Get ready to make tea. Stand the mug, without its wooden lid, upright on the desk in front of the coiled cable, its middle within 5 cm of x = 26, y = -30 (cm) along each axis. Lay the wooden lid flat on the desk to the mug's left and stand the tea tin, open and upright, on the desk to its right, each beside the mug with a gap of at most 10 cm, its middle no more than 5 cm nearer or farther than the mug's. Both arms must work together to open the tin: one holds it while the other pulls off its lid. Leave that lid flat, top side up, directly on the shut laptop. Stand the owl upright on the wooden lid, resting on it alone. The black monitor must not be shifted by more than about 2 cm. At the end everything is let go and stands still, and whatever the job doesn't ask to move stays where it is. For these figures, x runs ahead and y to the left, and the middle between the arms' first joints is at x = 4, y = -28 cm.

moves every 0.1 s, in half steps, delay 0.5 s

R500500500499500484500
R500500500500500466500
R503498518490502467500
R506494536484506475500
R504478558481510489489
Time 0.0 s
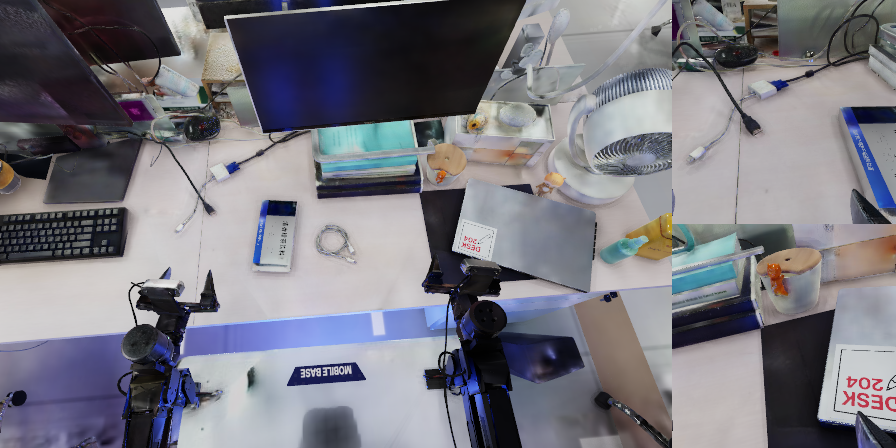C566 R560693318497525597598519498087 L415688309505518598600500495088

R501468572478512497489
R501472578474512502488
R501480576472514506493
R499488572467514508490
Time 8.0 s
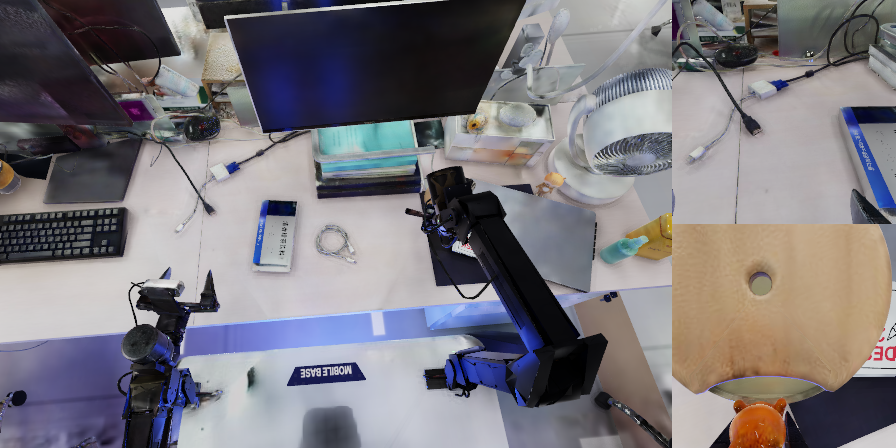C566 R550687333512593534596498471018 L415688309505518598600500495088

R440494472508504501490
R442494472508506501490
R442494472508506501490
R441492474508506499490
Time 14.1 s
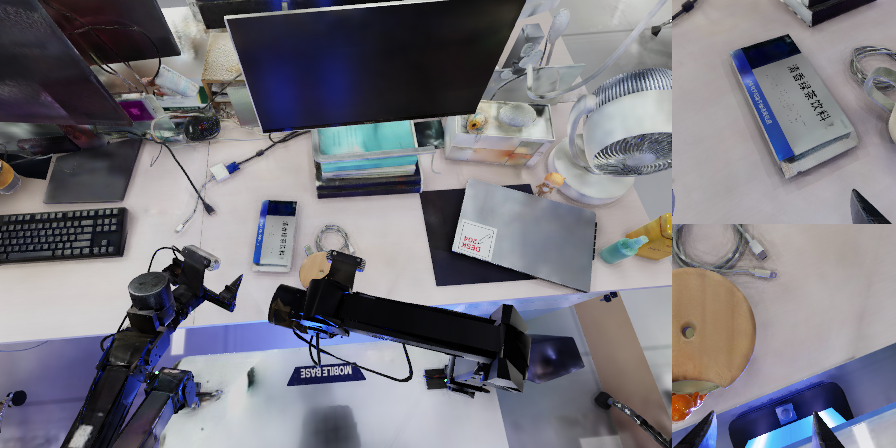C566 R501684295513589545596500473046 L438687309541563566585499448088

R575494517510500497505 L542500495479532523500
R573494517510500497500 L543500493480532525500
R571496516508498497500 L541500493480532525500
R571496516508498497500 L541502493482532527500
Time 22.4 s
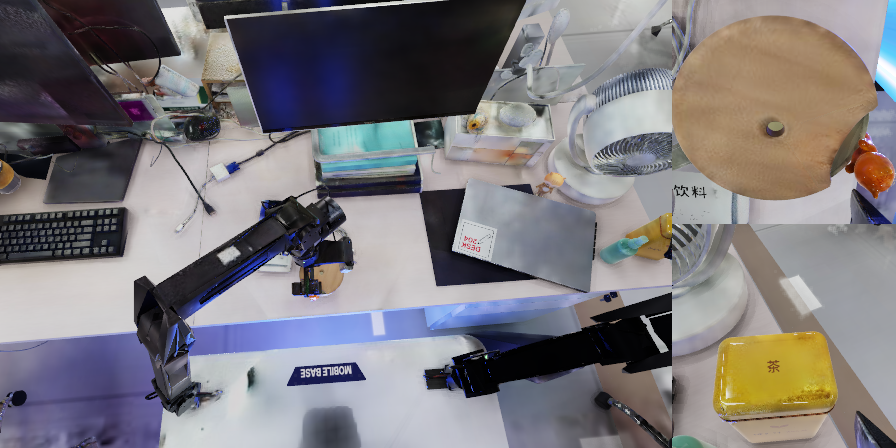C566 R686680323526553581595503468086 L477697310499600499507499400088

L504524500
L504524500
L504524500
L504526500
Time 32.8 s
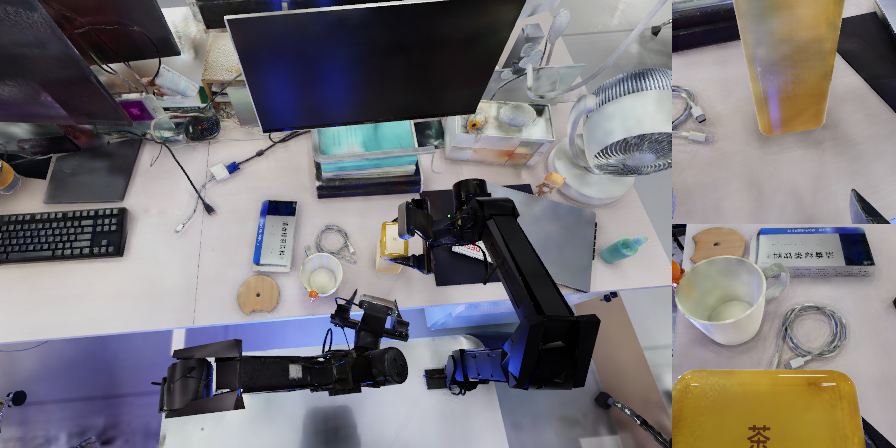C566 R523686321420559502504501600083 L519704300519533593598503479087

R494504496496500506490 L505498516510490495500
R494504494496500506490 L505496514508490497500
R494502494496498506490 L505496514508492497500
R494502494496498506490 L503500514508492497500
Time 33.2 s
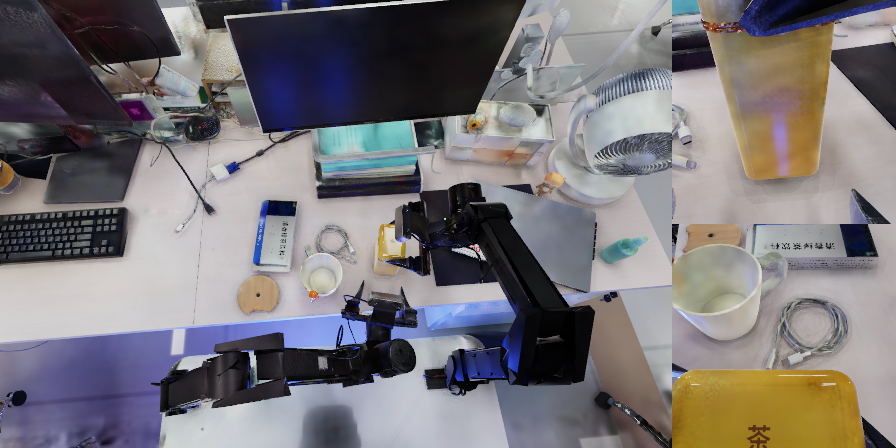C566 R523689322420559503504501600083 L522708306513521597599503487087

R494500496496500506490 L501498510508494497500
R494502496496500506490 L500494506506496496500
R494504496496500506490 L500492502
R494504494494498506490 L498492502
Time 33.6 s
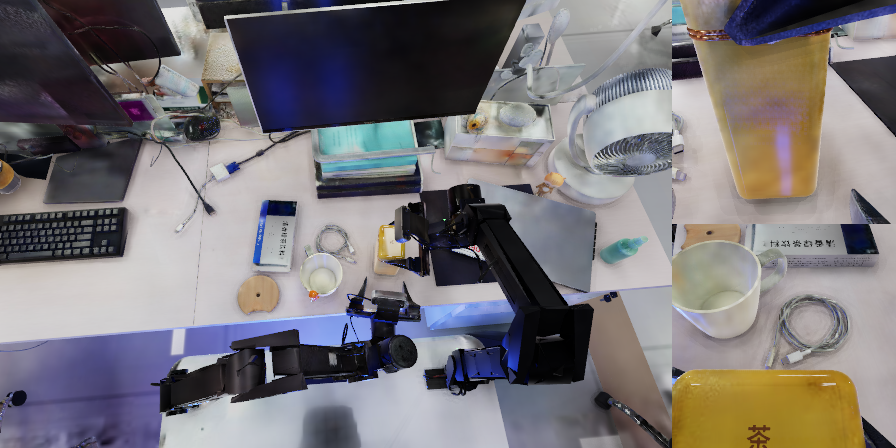C566 R523690322420559503504500600083 L524709308509516598599503490087

R494502494494498506490 L498494502
R494500494496498506490 L498494502
R494498496496500506490 L498496502
R494498496496500506490
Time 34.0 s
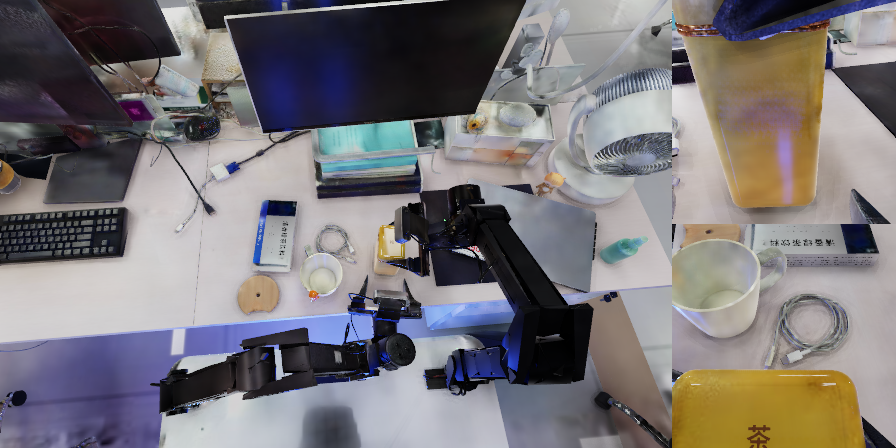C566 R523690322420559503504500600083 L525709310508513599600503492087

R494498496498500506490
R494496496498498506490
R496496498
R496496498
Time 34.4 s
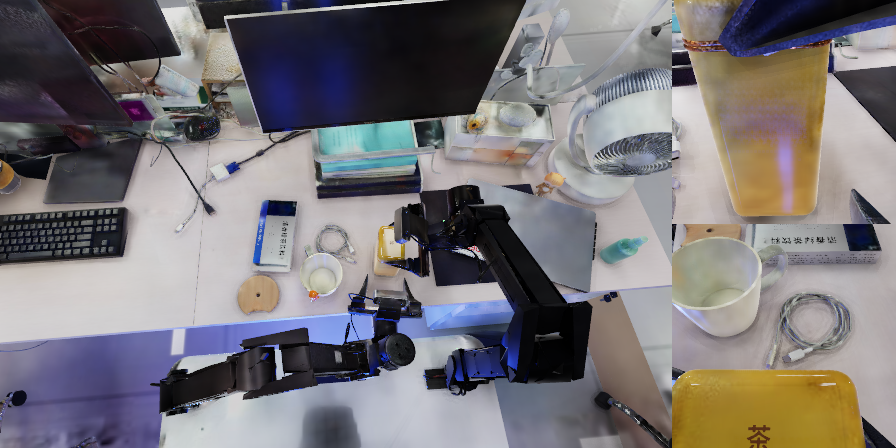C566 R523691322420559503504501600083 L524709310507512599600502493087

hold
hold
hold
R500500500 L501504514498498500500
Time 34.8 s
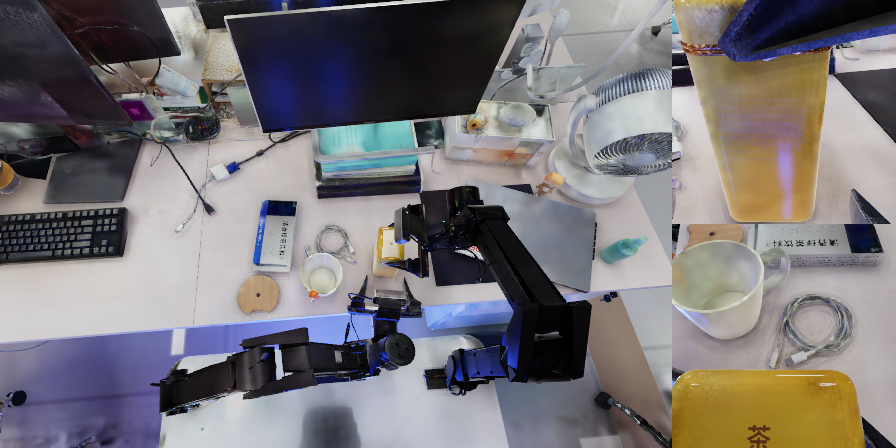C566 R522691321418558502504503600083 L524709310507512599600502493087

L500506526
R500502500 L500510530
L503510518
L505506512
R500504500 L507502510
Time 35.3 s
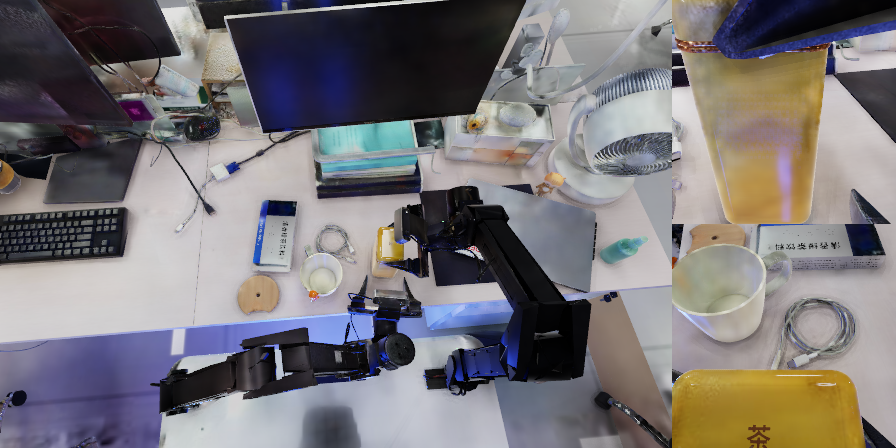C566 R522691321418557501504503600083 L524709311507512599600501493087

R500504500 L505502514
R500504500 L503502516
R500504500 L505502514
R500504500 L507502512
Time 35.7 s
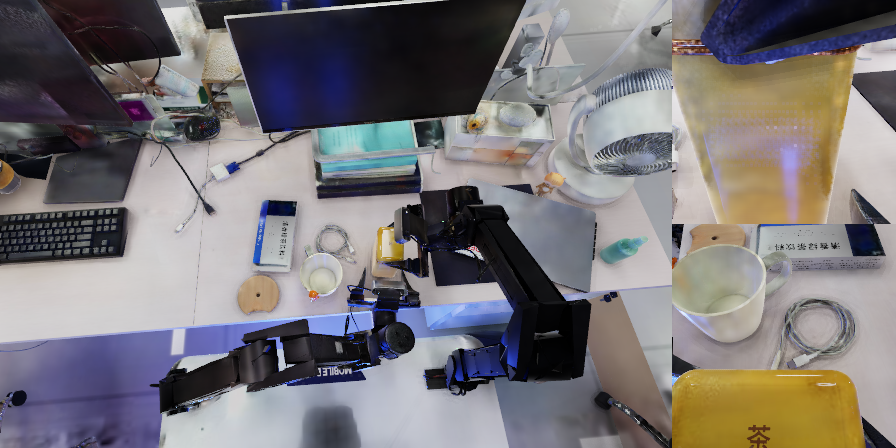C566 R522691321418557501504503600083 L524710315505513599600502495087

L506502506
L504500502
L504500498
L504500498
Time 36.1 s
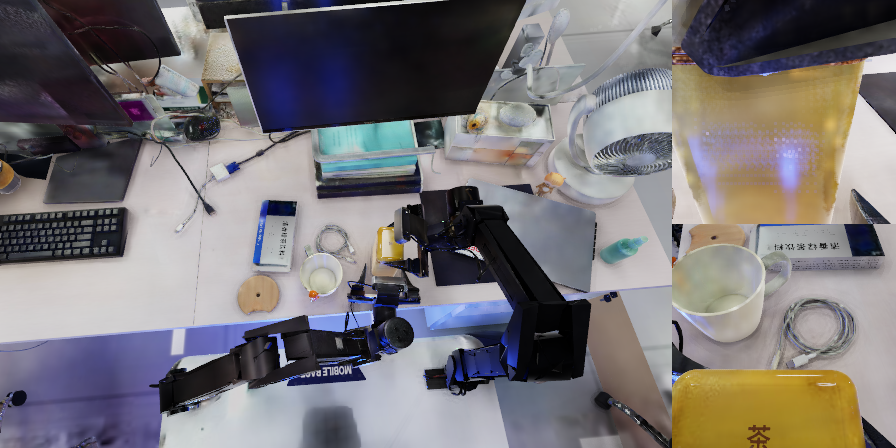C566 R522691321418557502504502600083 L524710318505513599600501495087

L504500498500502500460
L504500498500502500460
L502500500500502500467
L500500500500500502483
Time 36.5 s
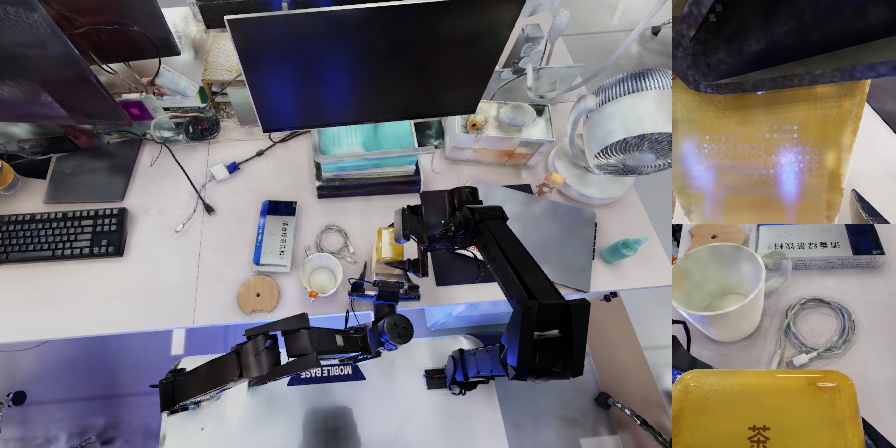C566 R522691321418557502504502600083 L524711319505513599600502495087

L500500500500500502482
L500500500500500502482
hold
hold
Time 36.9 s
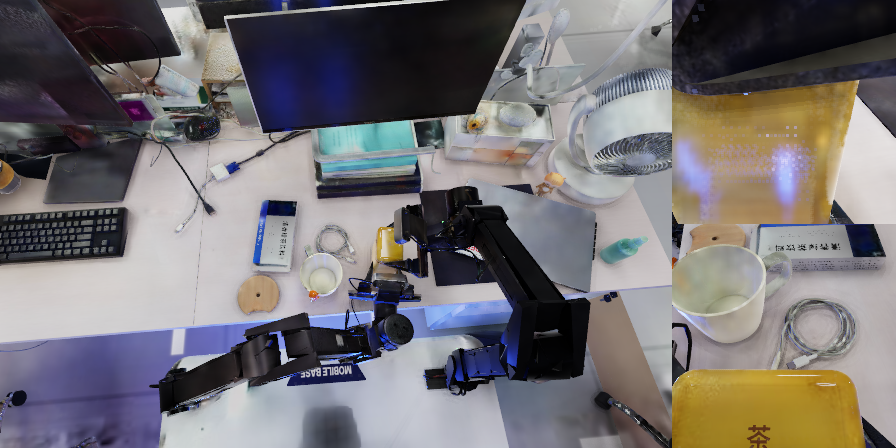C566 R522691321418557501503502600083 L525711319506513599600501494059

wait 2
R500498500 L500504498
R500494500500500502490 L500508498498502504490
R498490500500500504490 L502512498498502506490
R494484500502500506490 L502516498498504508490
R490478499501498510490 L502518498496504508490
R488472501501498512490 L502522498495504510490
R486466499501498516490 L500522498495504510490
R484458499501498518490 L500522496495504510490
R484448499501498518490 L500522496495504510490
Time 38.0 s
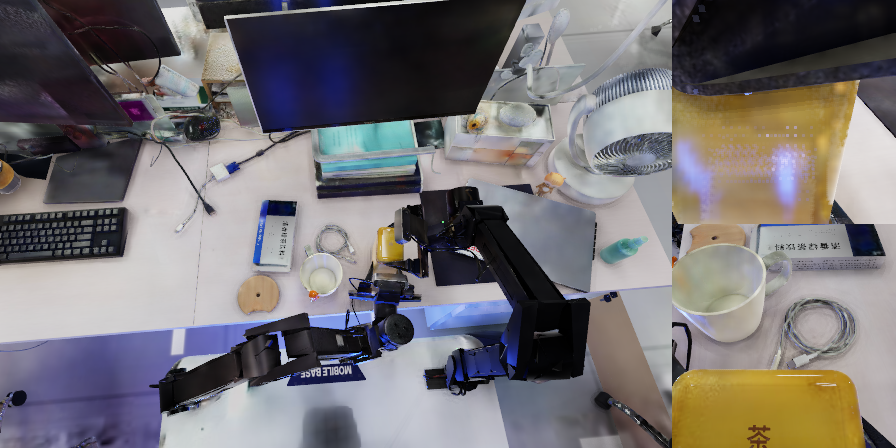C566 R522691321418557501503502600083 L525711319506513599600502494059

R484442499501498516490 L498522496495504510490
R484440499501500516490 L496526496495504512490
R484446499501500518490 L496532496495504512490
R488448499501500514490 L494530496497504512490
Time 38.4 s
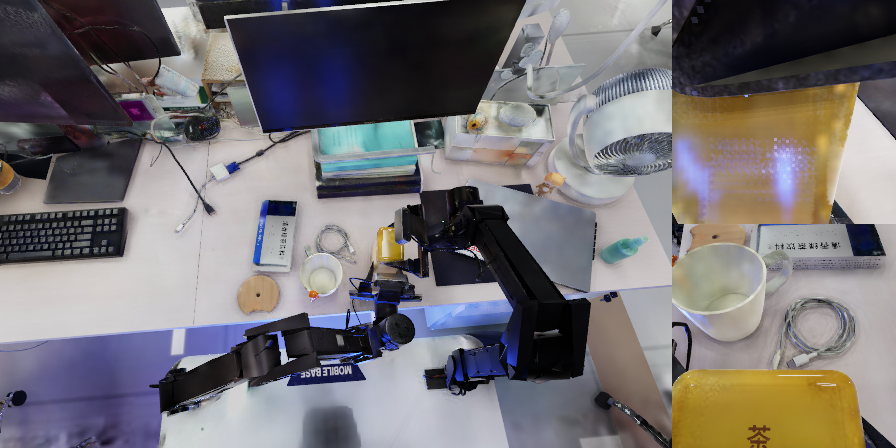C566 R522691321418557501503502600083 L525710319506513599600501494059

R490444499499500510490 L492526496497502510490
R492444499499500508490 L490524497498500508490
R492446499501500510490 L486526499498498508490
R490454499503500512490 L484532497497498510490
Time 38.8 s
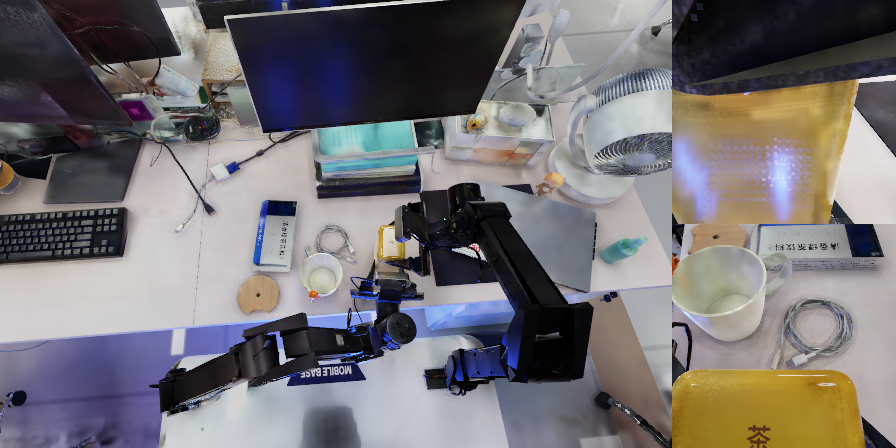C566 R523688321420559501503502600083 L526708319506512599600499494059

R488458499503500514490 L482538497497498512490
R488460499503500514490 L482540499495498514490
R488462501503500514490 L482542501495498514490
R488462501503500514490 L482542499495498514490
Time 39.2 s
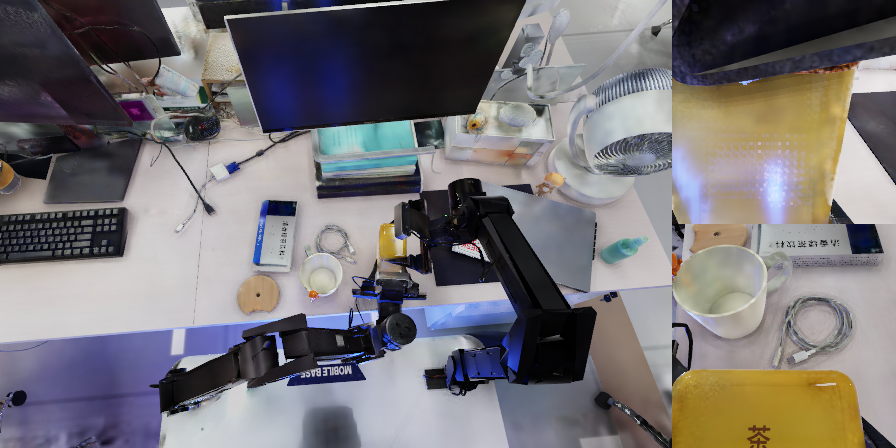C566 R523686321422563500503504600083 L527705319508510599600496493059

R488462501503500516490 L482542499495498512490
R488466501503500516490 L480544499495496514490
R488470501503500516490 L480546499495496514490
R486472499503498516490 L478548499493496514490
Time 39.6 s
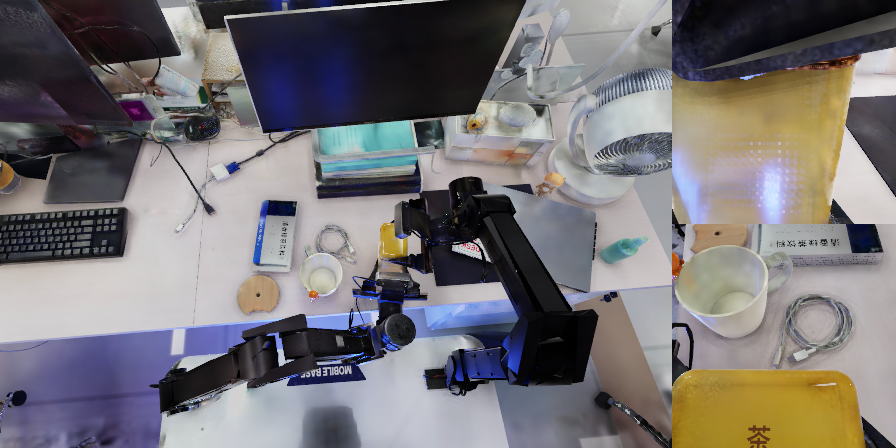C566 R523685321422563500503504600083 L527705319508510599600496492059

R486476499501498516490 L478550499493496514490
R486476499501498516490 L478552501493496514490
R486478499501498514490 L476554500493496514490
R486482499501498514490 L476554498493496516490
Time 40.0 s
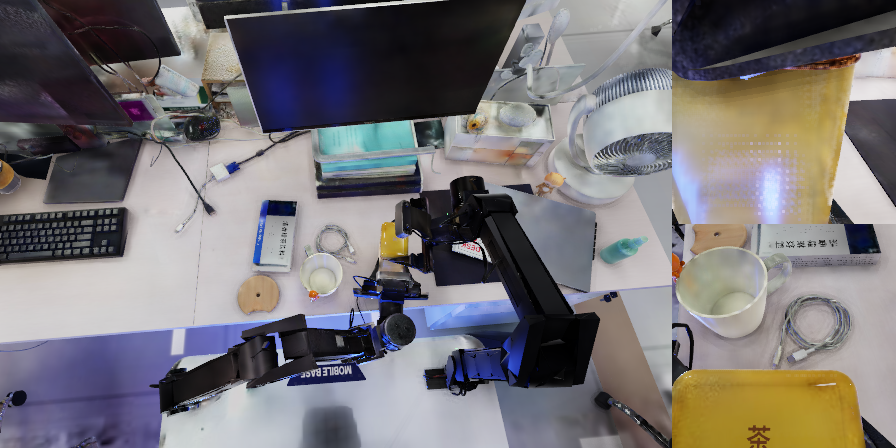C566 R524684321422563501504503600083 L528703319508509599600495492059

R488484499501498512490 L478556499493496516490
R490486499501498510490 L480558499493498516490
R490488497499498508490 L480560499493498518490
R492488498499498508490 L480560499493498518490
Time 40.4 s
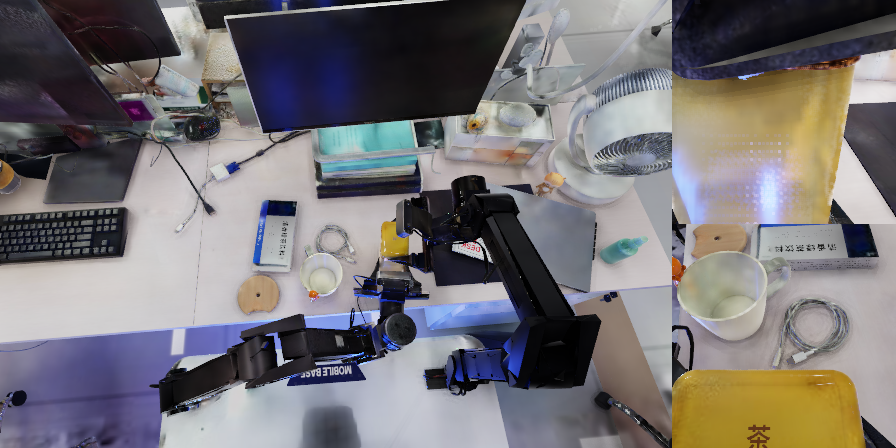C566 R523683321421562501504503600083 L528702319508509599600494492059

R492506499499498508490 L480560499493498518490
R492524498499498508490 L478562497493498518490
R492522498499498508490 L478562497493498518490
R496530500 L482556497493500518490
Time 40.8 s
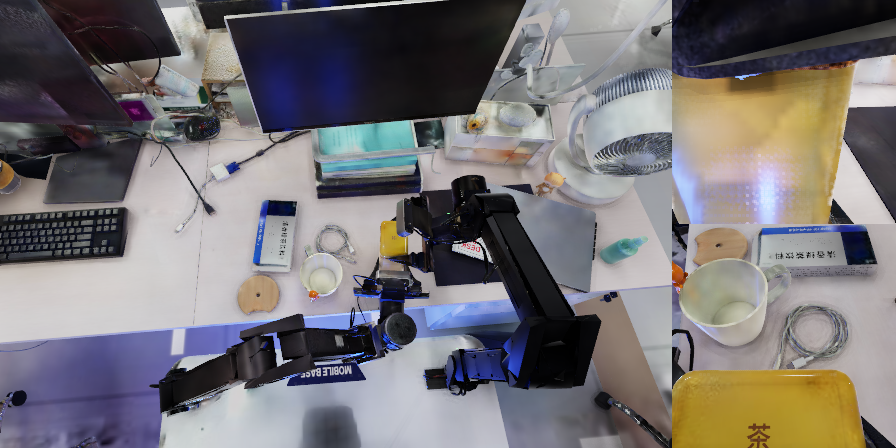C566 R523682321421561501504503600083 L528702319508509599600493493059

R498536500 L486550499495500516490
R500542500 L488548499495500516490
R502536500 L490542497495500514490
R504536498499502492490 L492536496495502512490
R506540498499502492490 L492534496495502512490
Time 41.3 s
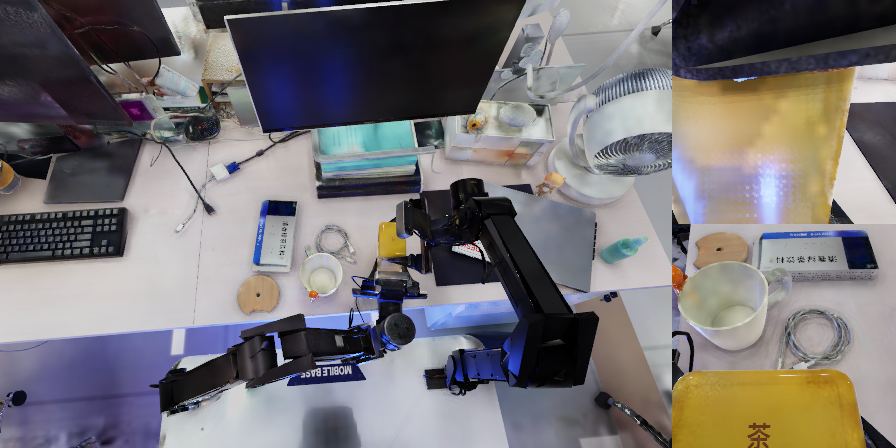C566 R522684321418557501503502600083 L527704319506509599600494494059

R508544499497502490490 L494532496495502512490
R508540499497500488490 L494530498495502510490
R510538499497502486490 L496528496495502510490
R510536499495502486514 L496526496497502510490
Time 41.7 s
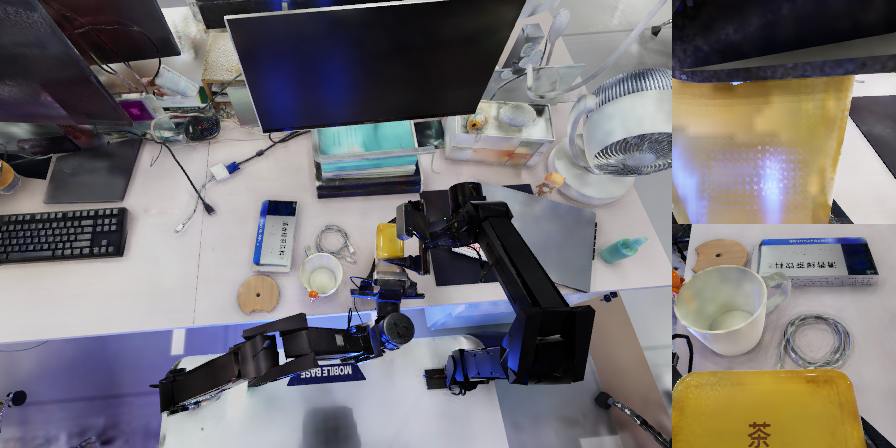C566 R521686322416554502503501600083 L525706320505510599600496495059

R510536499495502486505 L496526496497502510490
R512536499495502486500 L498524496498502508490
R526570498494504466500
R528572498494504464500 L502494498
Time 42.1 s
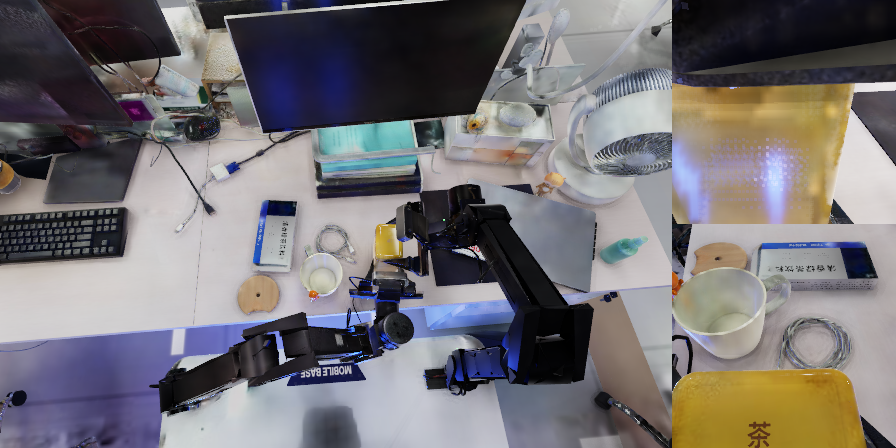C566 R521687322415552502503501600083 L525707320505511599600497495059

R526560502496504466500 L502494498
R524540502498504470500 L502494500
R522524501500504474500 L502494500
R520522503500504476500 L502494500
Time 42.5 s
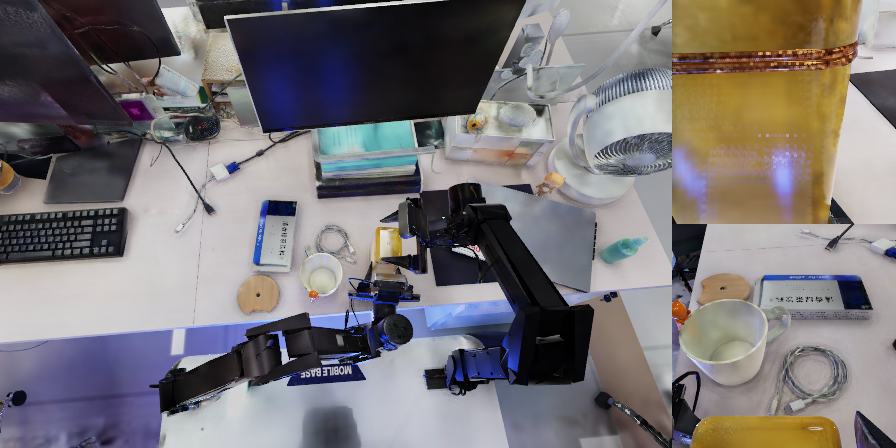C566 R519684321411545501502502600086 L524711319505513599600503494059

R518524505499504478500 L502496500
R518526505501502478481 L502496500
R518526505501502478481 L500496500
R518526503499504480489 L500496502
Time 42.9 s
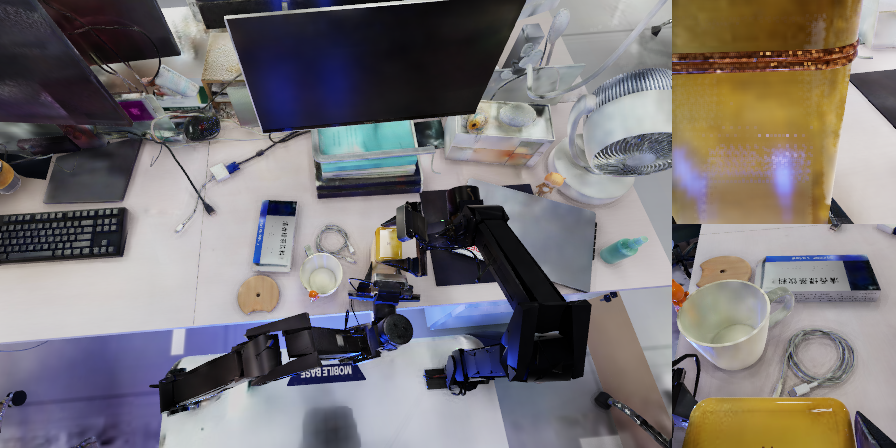C566 R519686321413549501502502600086 L524711319505513599600503494059

R518528503499504480500 L498496502
R518528503499504480500 L498496502
R516526503499504482500 L498496502
R516526503499504482500 L498496502
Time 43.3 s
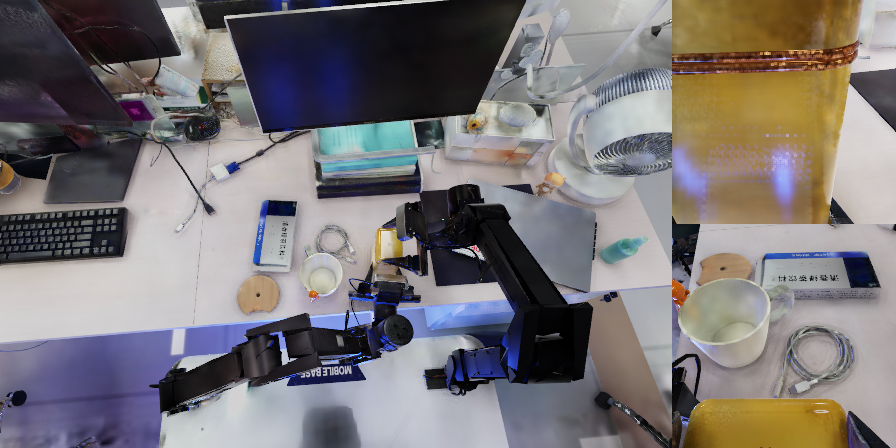C566 R520686321413550501502502600069 L525711319506513599600503493059

R514524503499502484500 L498496502
R514524503497502486500
R514522503499502486500
R512522501499502486500
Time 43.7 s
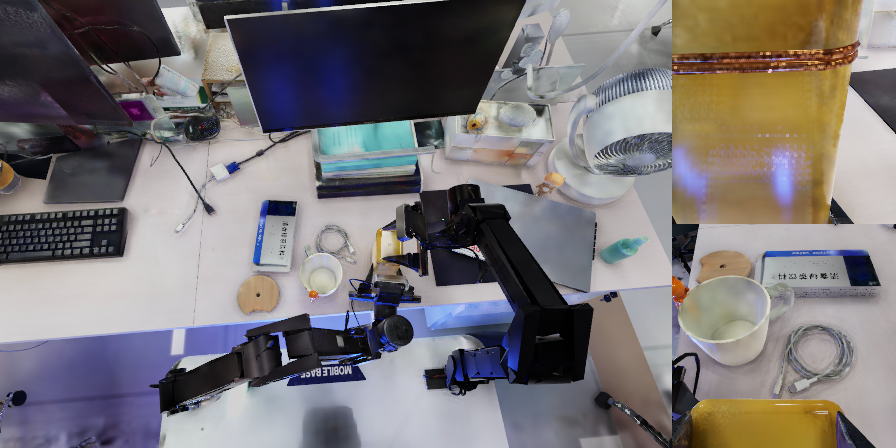C566 R520686321414551501502501600068 L525711319507513599600503493059

R512524501499502486500
R514524501499502486500
R514522503499504486500
R512522501499502486500
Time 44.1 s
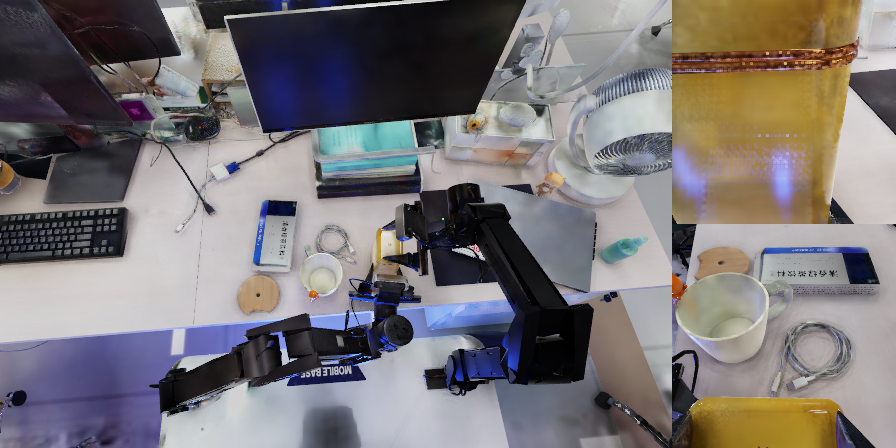C566 R520686321414552501502501600068 L525711319507513599600502493059

R512522501499502486519
R512518501499502486519
R512524501499502486511
R508524501499502492500
R508522501499502492500
R510520499497502492500
L506504498
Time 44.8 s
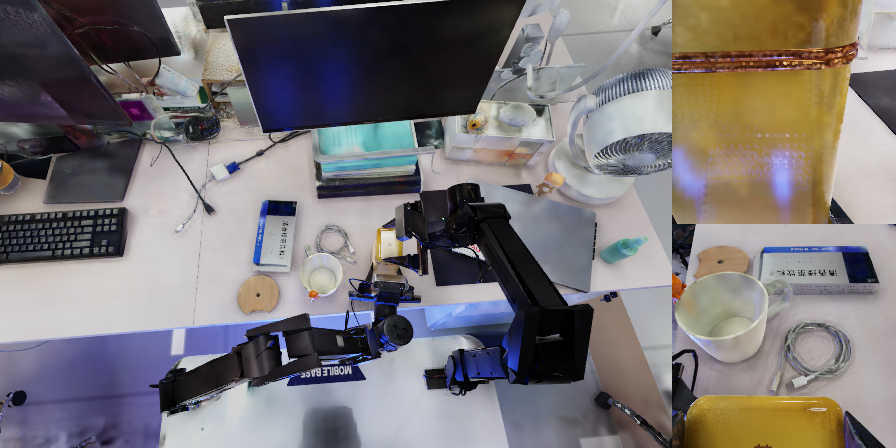C566 R520687321416554502502501600085 L525711319506513599600502494059

R494490500500500506500 L508504499
R494490500502500506500 L506504498
R494490500502498506500 L506504498
R494490500502498506500 L506502498
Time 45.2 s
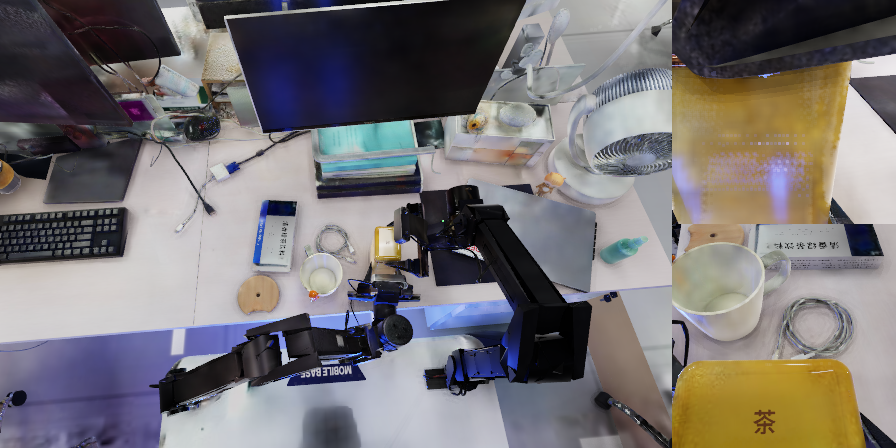C566 R523691321420559502504502600086 L524711319504512599600501496059

R494490500502498506500 L504502498
R494490502
R496492502
hold
